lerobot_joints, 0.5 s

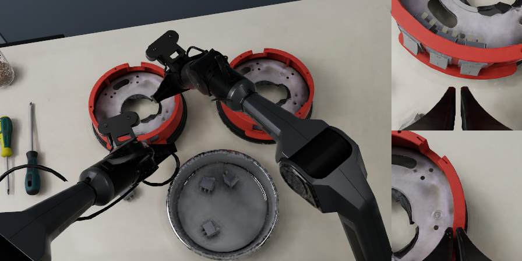R joints 35 135 -111 -3 38 -3, 520 18 86, 48 36 -80, 61 -79 1, 0. L joints -34 108 -62 32 36 -77, 338 106 71, 45 6 -89, 21 -98 4, 6. Camera 14 -12 852, 43 -1 -90, -12 -99 -4
{"right_j1.pos": 35.2, "right_j2.pos": 134.7, "right_j3.pos": -110.9, "right_j4.pos": -3.2, "right_j5.pos": 37.9, "right_j6.pos": -3.0, "right_grip.pos": 0, "left_j1.pos": -34.5, "left_j2.pos": 108.4, "left_j3.pos": -62.3, "left_j4.pos": 31.7, "left_j5.pos": 36.1, "left_j6.pos": -76.9, "left_grip.pos": 6}

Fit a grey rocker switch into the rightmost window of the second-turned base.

{"right_j1.pos": 35.2, "right_j2.pos": 134.7, "right_j3.pos": -110.9, "right_j4.pos": -3.2, "right_j5.pos": 37.9, "right_j6.pos": -3.0, "right_grip.pos": 0, "left_j1.pos": -14.0, "left_j2.pos": 102.8, "left_j3.pos": -62.3, "left_j4.pos": -6.6, "left_j5.pos": 44.7, "left_j6.pos": -62.3, "left_grip.pos": 22}
